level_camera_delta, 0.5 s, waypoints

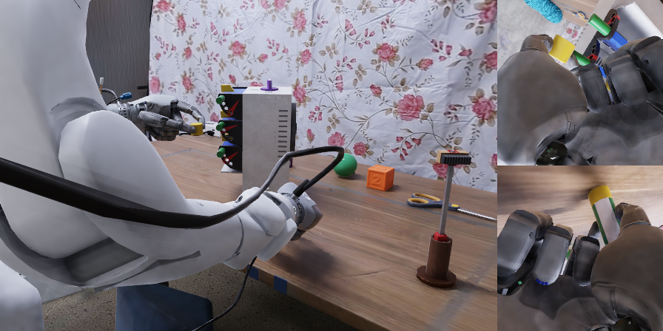R 42 355 813, -33 75 57, -86 1 -50, 24, tips -57 -151 229, -55 -184 229, -25 -142 131, -7 -151 124, 12 -154 121. L -114 194 946, 80 45 -39, 45 -2 89, 22, tips -52 149 226, -53 182 227, -20 145 129, -1 149 124, 18 154 119. Camera 394, 0 28 96, 100 0 0

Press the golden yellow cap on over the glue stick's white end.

R499501500500500500476t500500500i500500500m500500500r500500500 L574547391498532501478
